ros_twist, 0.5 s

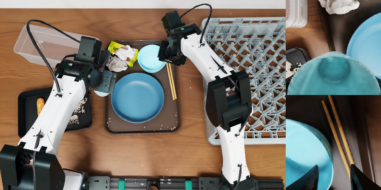R 476 -55 62, 19 14 -97, -22 -96 -18, 36. L 341 184 159, 32 -5 -95, -19 -98 -1, 73. Camera 28 34 907, 33 1 -94, 1 -100 -1

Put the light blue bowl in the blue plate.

right_twist: {linear: {x: 0.002, y: 0.000, z: -0.041}, angular: {x: -0.02, y: 0.02, z: 0.01}}
right_gripper: {position: 0.035}
left_twist: {linear: {x: 0.000, y: 0.000, z: 0.000}, angular: {x: 0.00, y: 0.00, z: 0.00}}
left_gripper: {position: 0.033}
